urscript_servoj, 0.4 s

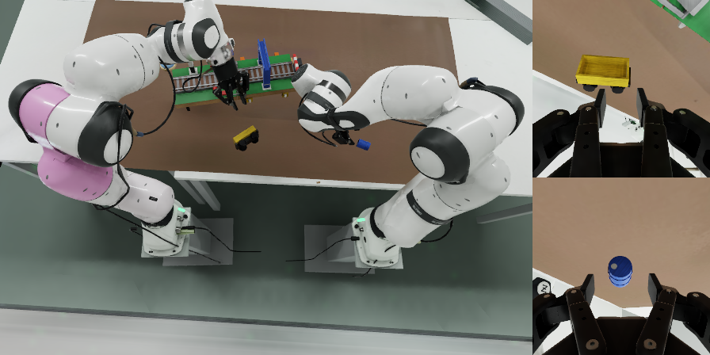R joints 52 1 -14 -138 -22 98 -19, 296 -292 49, -24 -67 -70, 94 -34 0, 61. L joints -19 -7 -10 -129 -28 107 -56, 354 130 133, -39 -30 -87, 67 -74 -5, 35. Camera -195 18 1042, 30 1 -95, 5 -100 1
servoj([0.8999, 0.0206, -0.2376, -2.4091, -0.3901, 1.7153, -0.3367]) # right
rq_move(76) # right
servoj([-0.3243, -0.1163, -0.1830, -2.2582, -0.4861, 1.8755, -0.9797]) # left
rq_move(152) # left

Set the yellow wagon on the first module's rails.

servoj([0.8996, 0.0072, -0.2379, -2.4185, -0.3917, 1.7176, -0.3349]) # right
rq_move(75) # right
servoj([-0.3508, -0.0200, -0.1842, -2.3031, -0.5836, 1.9715, -0.8416]) # left
rq_move(153) # left
